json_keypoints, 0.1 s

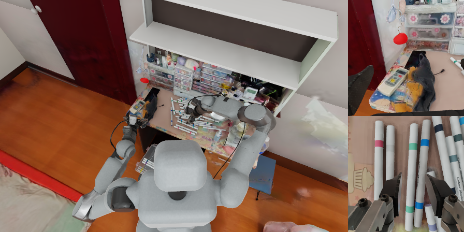R 566 -110 48, 14 32 -94, 91 -40 0, 32. L 545 220 212, 96 -12 -23, -12 -99 0, 100. Camera -182 31 1235, 56 -3 -83, -3 -100 2
{"right": {"points": [549.3, -148.1, 161.0, 542.4, -99.8, 48.3, 589.7, -120.8, 48.4]}, "left": {"points": [429.5, 234.4, 240.4, 538.0, 160.3, 212.4, 552.7, 279.8, 212.2]}}

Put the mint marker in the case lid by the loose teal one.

{"right": {"points": [549.6, -148.3, 156.2, 541.9, -100.4, 43.3, 589.8, -121.5, 43.2]}}
